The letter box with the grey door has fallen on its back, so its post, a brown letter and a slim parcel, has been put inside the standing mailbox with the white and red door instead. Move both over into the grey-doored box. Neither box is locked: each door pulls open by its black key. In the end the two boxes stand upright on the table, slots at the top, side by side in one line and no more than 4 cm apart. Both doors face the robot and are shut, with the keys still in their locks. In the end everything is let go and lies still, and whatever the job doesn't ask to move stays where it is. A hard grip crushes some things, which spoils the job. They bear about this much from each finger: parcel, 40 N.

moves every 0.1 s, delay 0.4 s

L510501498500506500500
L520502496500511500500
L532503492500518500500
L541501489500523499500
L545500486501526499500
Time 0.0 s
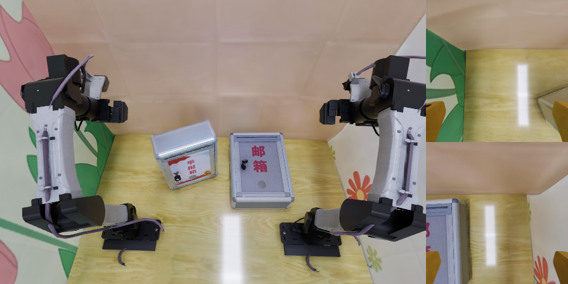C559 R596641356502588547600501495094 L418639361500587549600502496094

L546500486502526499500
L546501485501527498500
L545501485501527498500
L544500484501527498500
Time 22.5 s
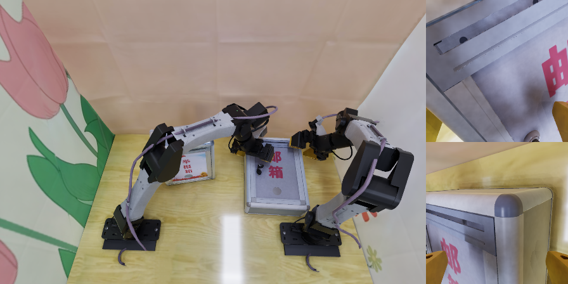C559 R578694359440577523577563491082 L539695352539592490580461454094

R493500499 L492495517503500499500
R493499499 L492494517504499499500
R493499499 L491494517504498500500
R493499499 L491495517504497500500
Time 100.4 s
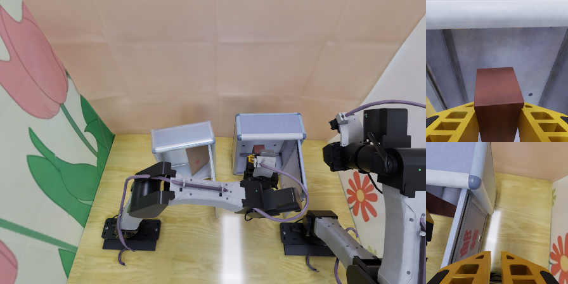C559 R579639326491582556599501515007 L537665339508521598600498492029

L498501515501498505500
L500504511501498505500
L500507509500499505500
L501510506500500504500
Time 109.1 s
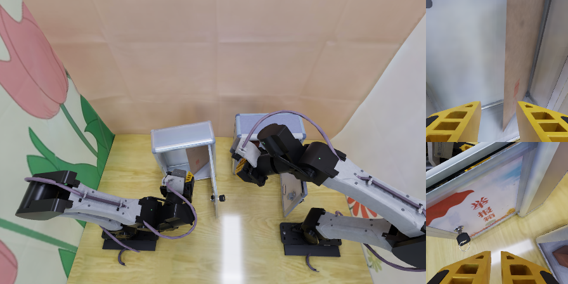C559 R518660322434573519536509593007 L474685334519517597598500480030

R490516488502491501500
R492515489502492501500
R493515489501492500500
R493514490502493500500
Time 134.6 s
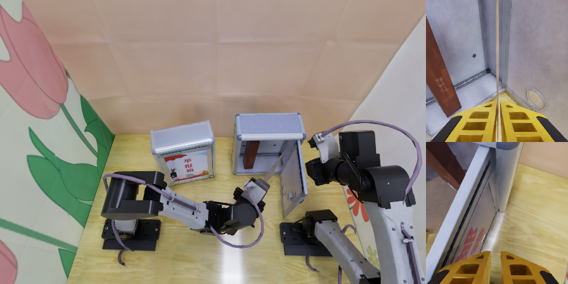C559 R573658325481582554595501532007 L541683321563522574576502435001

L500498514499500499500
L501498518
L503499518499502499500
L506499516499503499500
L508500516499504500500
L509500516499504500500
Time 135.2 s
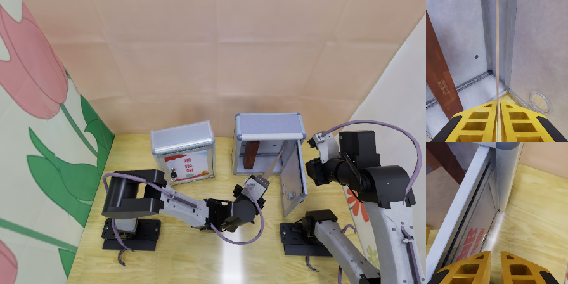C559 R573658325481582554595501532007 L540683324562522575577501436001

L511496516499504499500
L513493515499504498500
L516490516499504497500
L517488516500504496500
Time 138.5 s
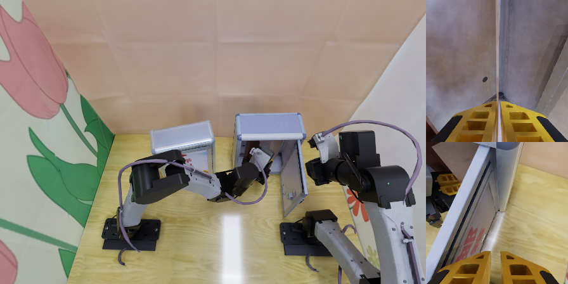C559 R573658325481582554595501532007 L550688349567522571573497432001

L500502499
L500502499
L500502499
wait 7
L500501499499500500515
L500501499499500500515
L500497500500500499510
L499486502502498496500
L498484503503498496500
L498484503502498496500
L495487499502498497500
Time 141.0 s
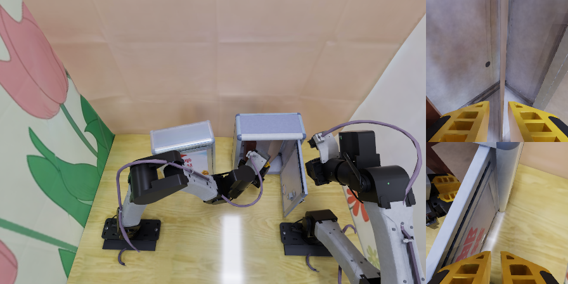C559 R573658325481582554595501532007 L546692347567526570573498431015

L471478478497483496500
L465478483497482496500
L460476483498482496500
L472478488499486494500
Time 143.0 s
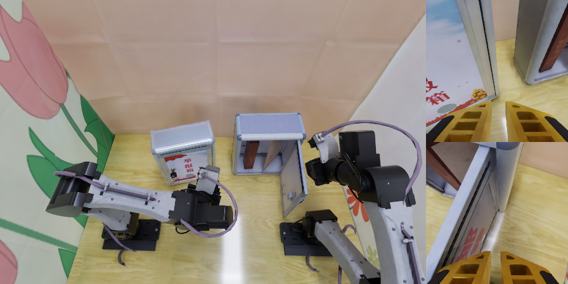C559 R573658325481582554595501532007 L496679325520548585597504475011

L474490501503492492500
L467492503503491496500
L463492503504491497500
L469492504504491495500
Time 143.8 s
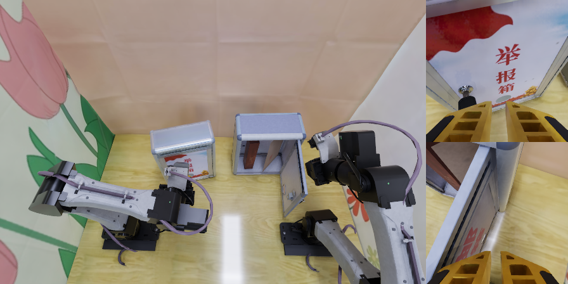C559 R573658325481582554595501532007 L473675325504548587600504493011

L488496505504496499500
L489495506505496500500
L489496506505496501500
L489496507505496501500
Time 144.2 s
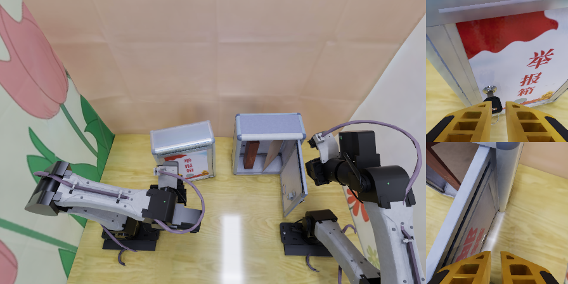C559 R573658325481582554595501532007 L467675326500548588600501499011

L489496507504496501500
L491495506504497501500
L493495505504498501500
L496495504504499501500
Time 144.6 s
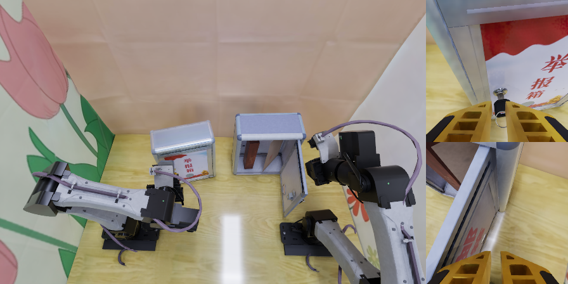C559 R573658325481582554595501532007 L464675327496547588600500504011

L497495504504500501500
L497495504504500502500
L497495504504500502500
L498496503503500501500
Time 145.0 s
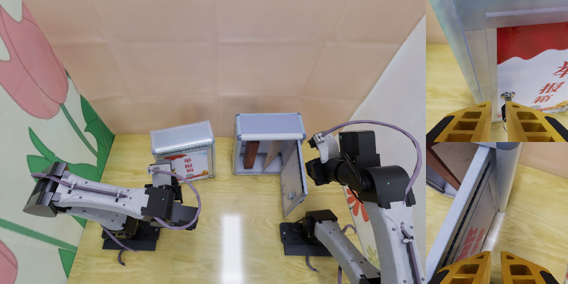C559 R573658325481582554595501532007 L462675328494547588600500507011

L499498502
hold
hold
hold
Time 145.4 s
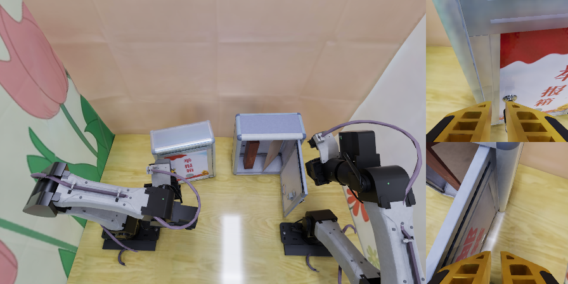C559 R573658325481582554595501532007 L461674328493545589600500508011

hold
hold
R495500499500497500500 L499500504
R490500498500493500500 L497500508
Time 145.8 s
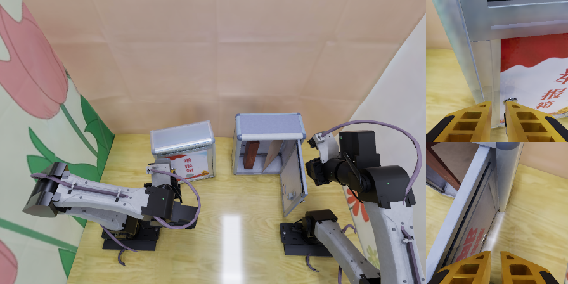C559 R573658325481582554595501532007 L461673329493544590600500508011

R485500498500490501500 L498500510
R483500498500490501500 L499500510500502504500
R479501498500489501500 L499500509500503505500
R477502499500489501500 L498500508500503505500
R475503501499490502500 L498499507500503505500
R474504502499491501500 L499499507500503505500
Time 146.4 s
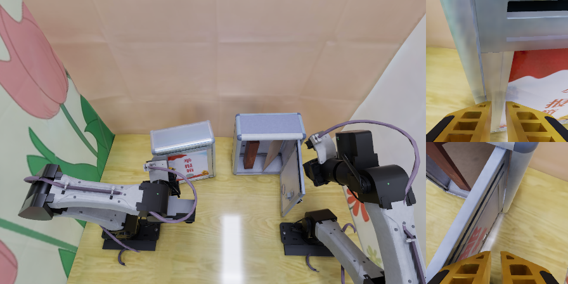C559 R570658325479582553592500538007 L460674331492544589599497510011

R471505505498494501500 L500500505500502505500
R471506507498497501500 L501500502500502505500
R473506511499504501500 L502500501500502504500
R476506513499509501500 L502500501
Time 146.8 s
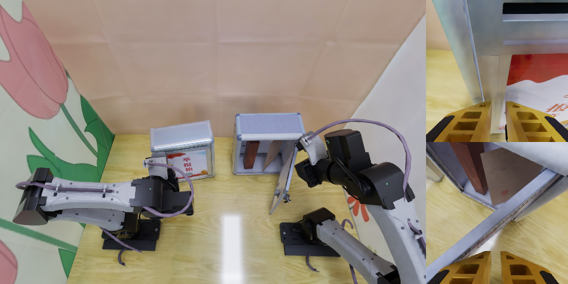C559 R563657325470580552586499551007 L459674334493544589600497509011

R482505514499513501500 L503499499
R487504515500516500500 L503499498
R490503514500516500500 L504495492
R492501514501516501500 L505490487
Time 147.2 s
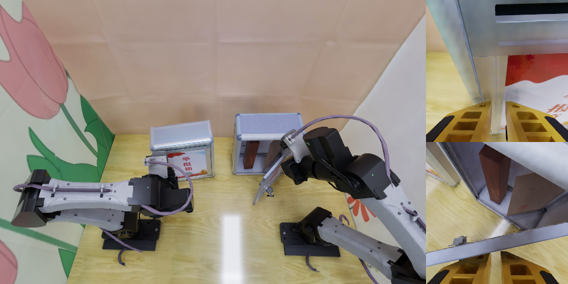C559 R552658327465579550582500558007 L459674335493544589600500508011

R494498514502516501500 L507484486495501495500
R494496513502516502500 L508480488490500491500
R495494513503516502500 L508480486483501493500
R494491513504516503500 L508481483477502497500
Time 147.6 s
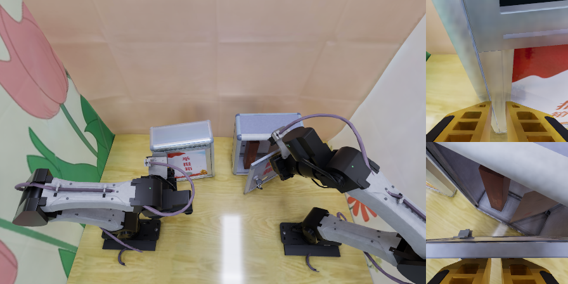C559 R547660331471580552587500548007 L457674334489544589599508508011

R494489513504515503500 L510484482473504500500
R494488513504515503500 L510488483471505501500
R495488513504514503500 L508491485471508502500
R495489512504513503500 L507492486470510502500
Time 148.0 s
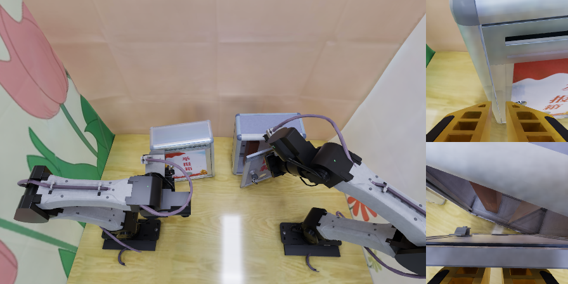C559 R545663333479582554593499538007 L457668331490549586599507508011

R496489511504512502500 L501490488471513501500
R497489510504511502500 L496489490471515499500
R497490509504511502500 L485487491475518496500
R498490508504510501500 L478484491478521493500
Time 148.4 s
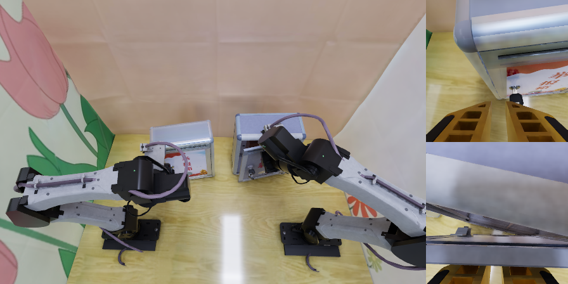C559 R543663337487581557597499524007 L458662327491571570600508505011

R498490507504508501500 L485486490485521493500
R498490507504508501500 L486484491491523493520
R498490507503508501500 L483483493496523493520
R498490507503507501500 L487484495499521494510
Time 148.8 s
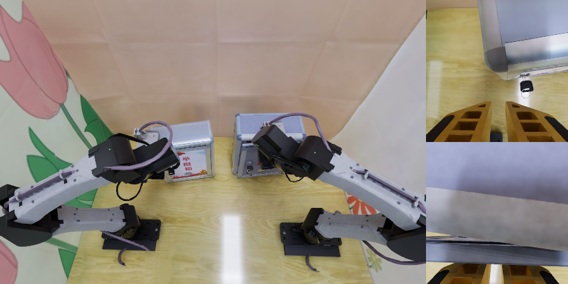C559 R542662339491580559599499515007 L453659328493585552600508500011

R498490507504507501500 L491480504505522494532
R498490507504508501500 L492478515508521494532
R498491507503507501500 L496478517510519495515
R498490507503506501500 L499477521512521496520
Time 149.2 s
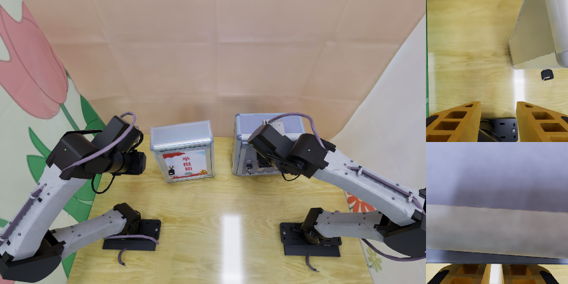C559 R542662340496580560600499508007 L440654327502590543600501492030

R498491506503505501500 L497477528513519496520
R499491505503504500500 L500480526511516496510
R499491505504504500500 L501482524511516497512
R499491505504503500500 L500481524512514496512
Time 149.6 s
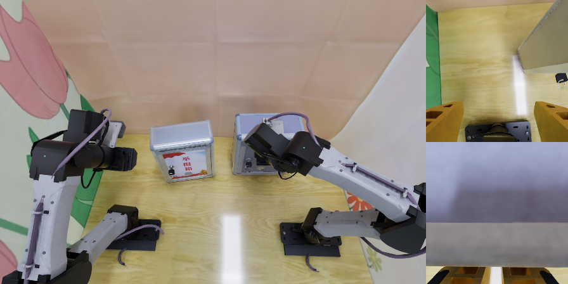C559 R542662341500580561600499502007 L431651330506588547599500487067

R499491505504503500500 L501481520512512496507
R499491505503502500500 L507483514509511497500
R500493504 L511484509508510497500
R500496502 L510484508507507497500
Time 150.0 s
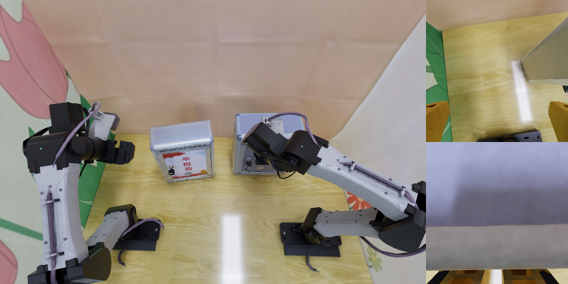C559 R541662341501580560600499499007 L426649337510585552598500481090

R500499499500497499500 L509485508507506497500
R500500496499494499500 L508486508507505497500
R503500490497488498500 L507489506505504497500
R506499484495483498500 L505493503503503498500
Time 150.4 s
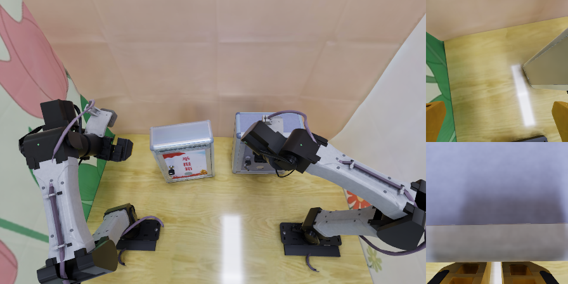C559 R541660342502578562600499498007 L425648339513583554597501476094

R515500478493477497500 L503496502
R521504473491473495500
R529510472489471493500
R530512473489469492500
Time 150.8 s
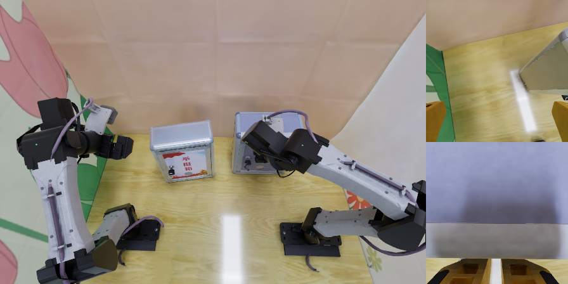C559 R541659342500578563600498502007 L427645341517580557596500472094

R530514474489467491509
R528514474490464491509
R525514476491463491513
R521513478492461491509
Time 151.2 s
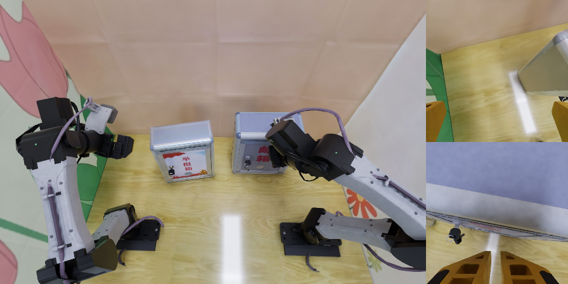C559 R550655337491579560598496520007 L427644341518579558596499471094

R515512483494459492513
R510508487496457494509
R506504494500456497513
R504500502503456500509
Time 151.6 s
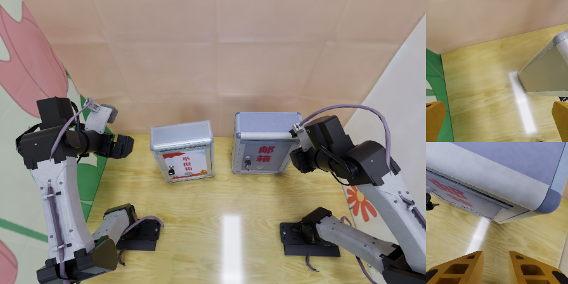C559 R566655332489584553591488539021 L427644341518579558596499471094

R501497511505456502512
R500496517508456504508
R497494524510457506512
R497494527512459508508
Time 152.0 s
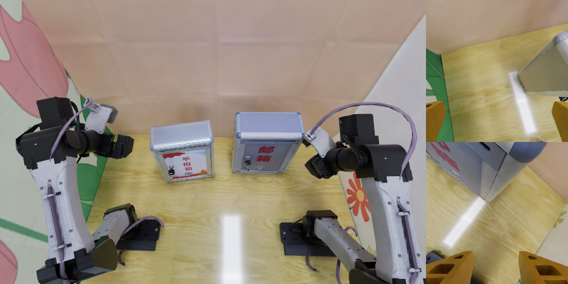C559 R576658329487589544579482559037 L427644341518579558596499471094

R492493532513462509505
R489493535513464510500
R483491535513468511500
R481492531512473512500
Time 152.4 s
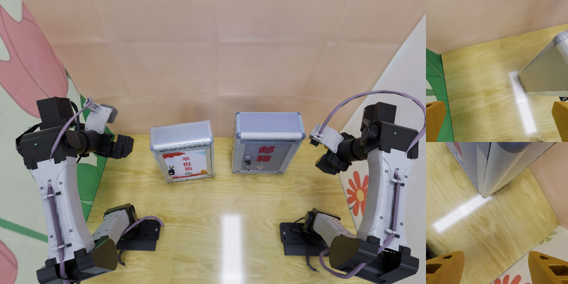C559 R584659335475590535552482583054 L427644341518579558596500471094

R480492524511478512500
R477492519510482511500
R476492516509484511500
R476492514508486511500
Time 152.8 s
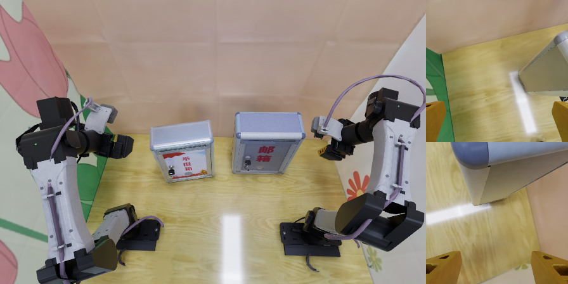C559 R585659345463588530527480594057 L427644341518579558596500471094

R479492512507489511500
R481493509506491510500
R481492508505492510500
R480493508505492510500
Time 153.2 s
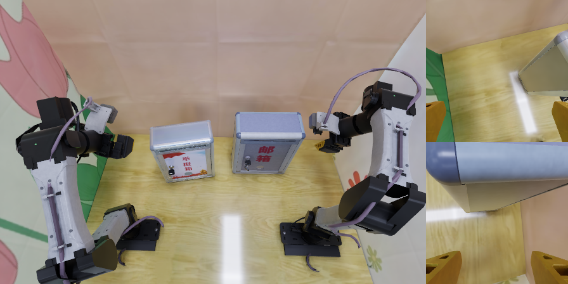C559 R583659351455585527512476596057 L427644341518579558596500471094

R479493508505492511500
R480493507504492511500
R482493505504493510500
R484493503504495510500
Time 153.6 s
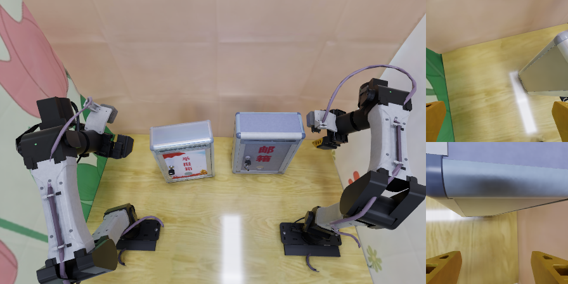C559 R581659354452584526505473596057 L427644341518579558596500471094

R486493502504496509500
R486493502503496509500
R487494501503496509500
R487494502503496509500
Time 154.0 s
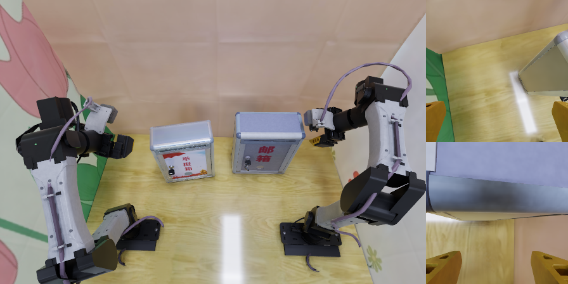C559 R579659356449583524501472596057 L427644341518579558596500471094

R488494501502497508500
R490496501502498507500
R493497500501499506500
R496499500500500504500
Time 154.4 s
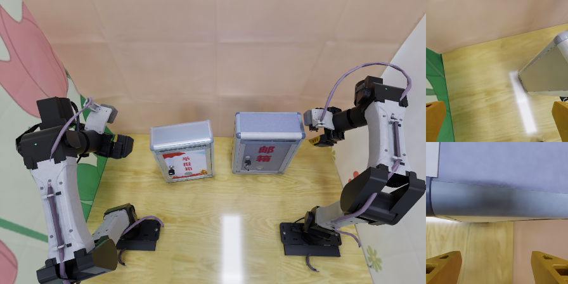C559 R578659356448582525500471596057 L427644341518579558596500471094

R498501499
R500502499
R501503499
R501503499
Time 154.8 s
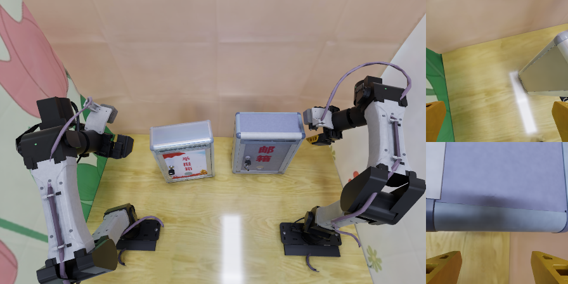C559 R576657356443578525499469595057 L427644341518579558596500471094

R501503499
R501502499
hold
hold
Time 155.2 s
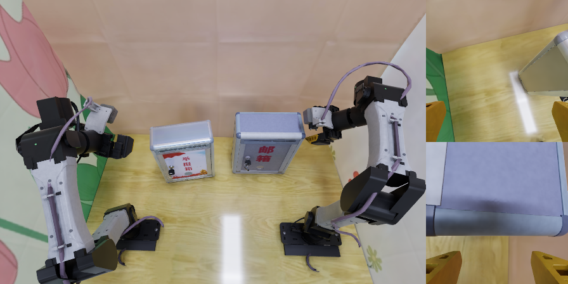C559 R575657357441577525500468595057 L427644341518579558596500471094

hold
R498500501
R494500503
R491500504500502499500
R489500503
R488500500498501499500
